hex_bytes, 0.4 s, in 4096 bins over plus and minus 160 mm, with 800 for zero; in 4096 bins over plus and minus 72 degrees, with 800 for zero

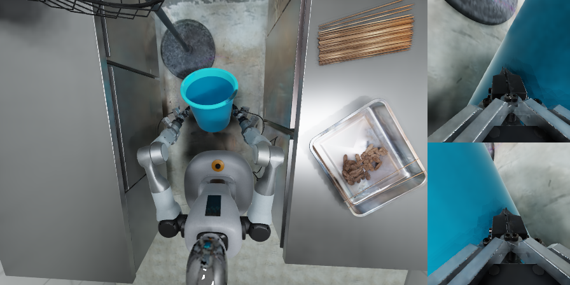R 50 1266 -14, -40 67 62, 78 61 -15, 0. L -257 1270 -23, 38 68 63, 75 -62 22, 0. Camera 1502, -7 97 -22, 100 7 0

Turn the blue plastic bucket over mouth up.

9A782E9878AA8F87A6FFF9A780598574F8F38F2FFF
